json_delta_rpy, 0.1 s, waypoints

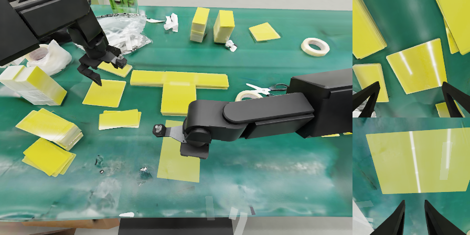R 371 -28 82, 0 0 -100, 99 -12 0, 28. L 634 278 99, 0 0 -100, -92 39 0, 94. Base. Camera 220 25 525, 49 -1 -87, 3 -100 2

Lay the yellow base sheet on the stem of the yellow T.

{"right": {"position": {"x": 0.6, "y": -0.2, "z": -0.1}, "rotation": {"roll": 0.0, "pitch": -0.3, "yaw": -0.6}, "grip": 0.29}, "left": {"position": {"x": 0.1, "y": 0.0, "z": 0.2}, "rotation": {"roll": 0.3, "pitch": -0.1, "yaw": -0.3}}, "base": {"forward": 19.4, "left": -1.1, "turn_left": 0.1}}
